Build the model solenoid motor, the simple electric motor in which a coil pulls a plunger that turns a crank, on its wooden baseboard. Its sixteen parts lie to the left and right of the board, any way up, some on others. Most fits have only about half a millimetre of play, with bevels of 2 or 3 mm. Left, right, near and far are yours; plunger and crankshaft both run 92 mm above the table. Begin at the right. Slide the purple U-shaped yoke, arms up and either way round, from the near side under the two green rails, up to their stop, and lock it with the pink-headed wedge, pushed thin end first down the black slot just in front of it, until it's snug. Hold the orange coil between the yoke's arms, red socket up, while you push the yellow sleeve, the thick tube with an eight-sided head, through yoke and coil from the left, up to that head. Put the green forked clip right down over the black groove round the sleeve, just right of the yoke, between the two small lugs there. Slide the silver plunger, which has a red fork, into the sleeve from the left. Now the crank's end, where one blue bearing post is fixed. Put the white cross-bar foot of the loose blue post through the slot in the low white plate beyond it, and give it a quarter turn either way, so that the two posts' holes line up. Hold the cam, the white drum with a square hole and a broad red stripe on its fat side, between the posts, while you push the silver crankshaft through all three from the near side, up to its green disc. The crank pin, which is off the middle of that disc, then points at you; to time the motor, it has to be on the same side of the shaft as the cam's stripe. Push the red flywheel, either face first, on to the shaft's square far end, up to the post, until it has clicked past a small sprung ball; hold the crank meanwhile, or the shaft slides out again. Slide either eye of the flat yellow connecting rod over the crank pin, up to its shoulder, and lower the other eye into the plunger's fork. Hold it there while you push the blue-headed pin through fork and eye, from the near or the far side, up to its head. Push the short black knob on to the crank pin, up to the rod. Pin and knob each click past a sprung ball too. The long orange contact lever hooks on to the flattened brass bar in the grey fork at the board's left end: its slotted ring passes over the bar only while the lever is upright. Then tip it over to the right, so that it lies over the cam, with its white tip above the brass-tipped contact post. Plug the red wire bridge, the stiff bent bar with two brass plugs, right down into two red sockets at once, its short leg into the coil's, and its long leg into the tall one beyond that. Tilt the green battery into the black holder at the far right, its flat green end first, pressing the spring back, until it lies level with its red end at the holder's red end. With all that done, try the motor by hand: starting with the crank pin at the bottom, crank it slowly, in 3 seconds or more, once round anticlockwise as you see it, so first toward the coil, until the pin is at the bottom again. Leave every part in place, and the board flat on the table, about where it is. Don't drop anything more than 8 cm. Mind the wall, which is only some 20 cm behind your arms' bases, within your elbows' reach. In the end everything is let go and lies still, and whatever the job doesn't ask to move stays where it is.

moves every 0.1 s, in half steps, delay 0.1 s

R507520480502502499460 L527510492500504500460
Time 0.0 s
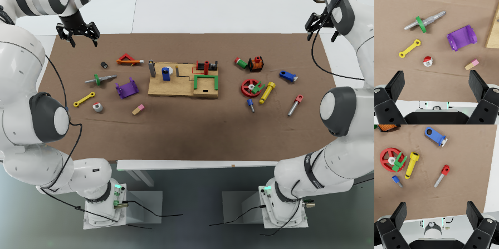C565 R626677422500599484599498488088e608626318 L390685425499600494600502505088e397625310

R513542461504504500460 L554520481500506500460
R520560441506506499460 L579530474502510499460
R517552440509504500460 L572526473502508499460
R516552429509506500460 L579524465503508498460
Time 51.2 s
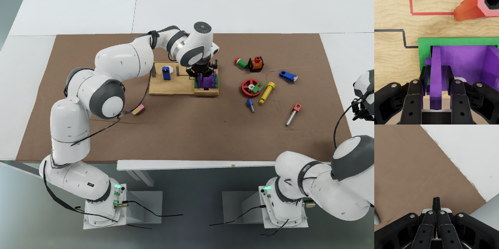C565 R677729363500600500572500431000e603625276 L511748429499600503600501498029e426651348

L498388492
L496358489
L495338487
L468360475495514503500
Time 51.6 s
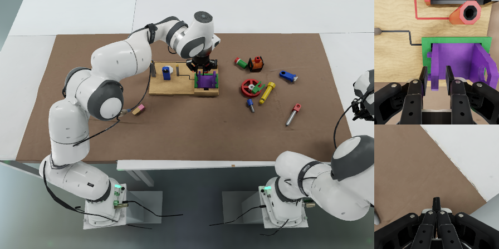C565 R677729363500600500572500431000e603625276 L511735430500600503600500498029e425649346

L438388463490526503500
L416436455487532505518
L401472454487532505518
L393496447487530505517
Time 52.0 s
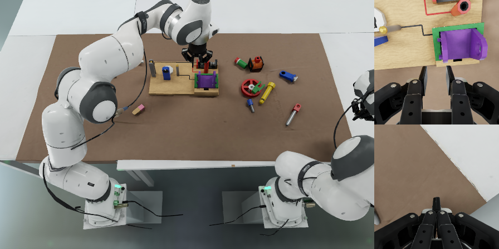C565 R677729363500600500572500431000e603625276 L505719427498600499599502486036e422644342

L416504453491520505500
L415508446493520504500
L413510443493520504500
L404514439493522504500
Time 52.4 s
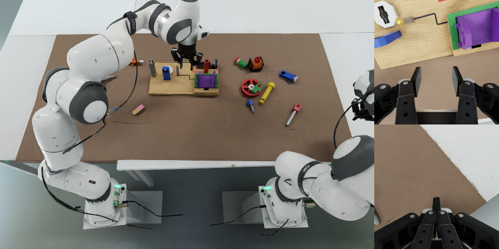C565 R677729363500600500572500431000e603625276 L494720424496600493597502474047e417639338

L420510451497516504500
L418514452499516503500
L416518448499518503500
L406524442497520502500
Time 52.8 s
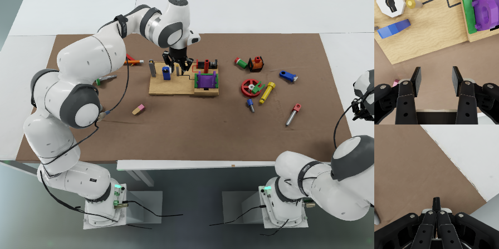C565 R677729363500600500572500431000e603625276 L483722419494599490593502464047e413635333

L423518452499514503500
L418522452499514503500
L417524450497516504500
L408532446497518504500
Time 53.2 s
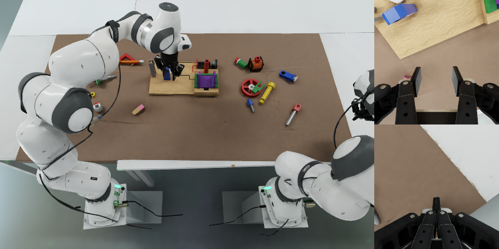C565 R677729363500600500572500431000e603625276 L473725415492599487590502456047e410632328

L425524455499514503500
L420526455499514503500
L416530453499516503500
L409536448497520504500
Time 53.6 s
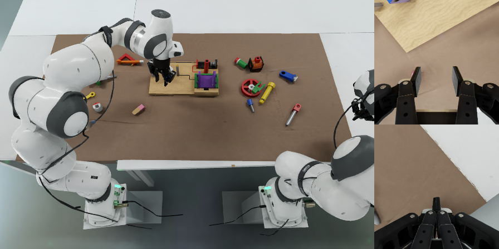C565 R677729363500600500572500431000e603625276 L464730410489598485586502448047e408629324

L426528457499514503500
L425532455499514503500
L424536453498518501500
L424536453498518501500
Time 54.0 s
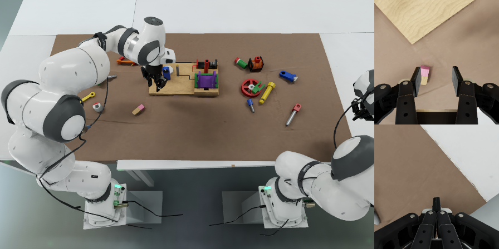C565 R677729363500600500572500431000e603625276 L455734407487598483581501442047e407628320

L424540453497518504500
L430538457497518504500
L442532461499516503500
L449530466502512503500
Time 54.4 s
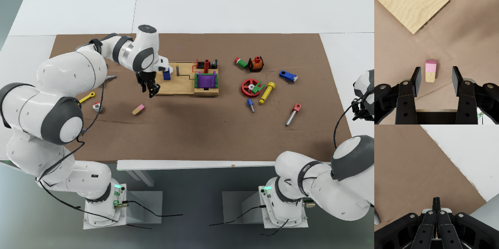C565 R677729363500600500572500431000e603625276 L446741402484597480574498433047e406627318

L457526471504510503500
L460522474505508504500
L462518478505506504500
L466516480505504504500
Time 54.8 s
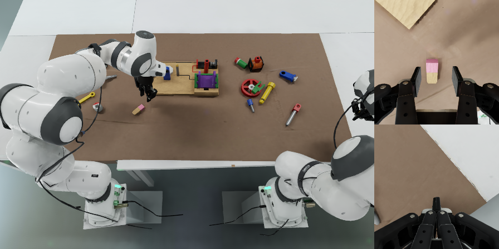C565 R677729363500600500572500431000e603625276 L443746399484596479571497430047e405627317

L468514484506504506500
L469514485507504505500
L470516487507504505500
L471514489507504505500
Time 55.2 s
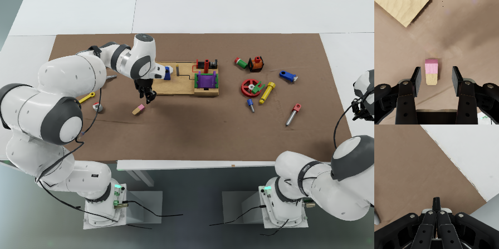C565 R677729363500600500572500431000e603625276 L442748398484596479571496430047e405627317

L471508489506502506500
L472504491506502506500
L473500492506502506500
L473500492506502506500
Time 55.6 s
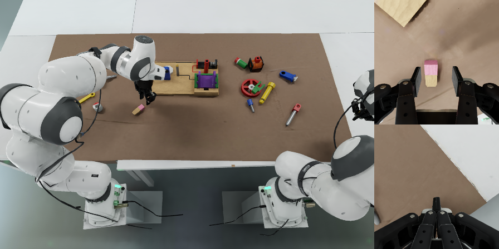C565 R677729363500600500572500431000e603625276 L442750398484596479571496430047e405627317

L473500492506502506500
L476500493506502506500
L483496494505502504500
L492494493
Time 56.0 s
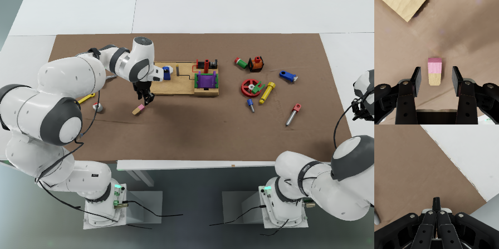C565 R677729363500600500572500431000e603625276 L439750397482596480571498429047e405627316

L498494497
hold
hold
L504504503
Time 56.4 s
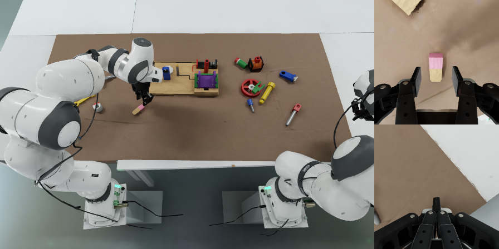C565 R677729363500600500572500431000e603625276 L438749397481597482570500429047e405626314

L504504503
L504504503
L504504503
L504504503
L504504503
L504504503
L504504503
L504504503
L504504503
L504504503
L504502503
L502502503
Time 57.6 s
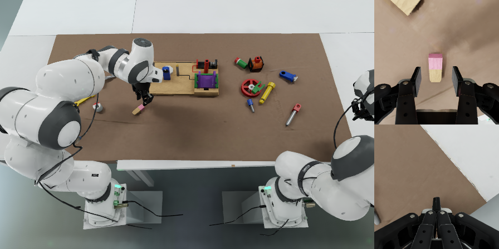C565 R677729363500600500572500431000e603625276 L438750396481596482570500429047e405626314

L502500503
L502498503
L502496503
L501498502
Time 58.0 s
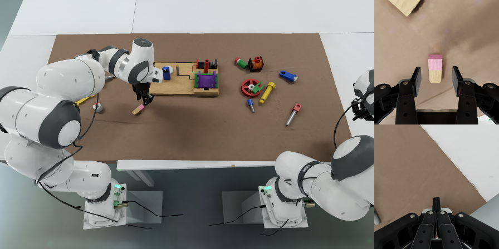C565 R677729363500600500572500431000e603625276 L438750397481596482570500429047e405626315

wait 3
L495516496
L494528494500502500500
L492536490
L492534490
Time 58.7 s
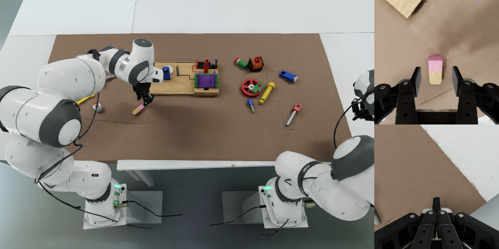C565 R677729363500600500572500431000e603625276 L439751397481596481570500428047e405627316

L490532490
L488528491
L488526491
L487524489
